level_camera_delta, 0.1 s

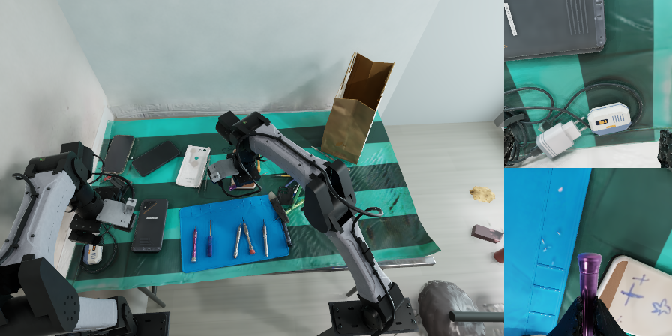R -34 793 479, -15 99 -2, -38 -3 92, 9. L -362 727 315, 0 100 -2, -12 -2 -99, 93. Camera 864, 0 83 56, 100 0 0

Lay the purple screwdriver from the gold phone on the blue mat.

R491471455500471502491 L500500500500500500501
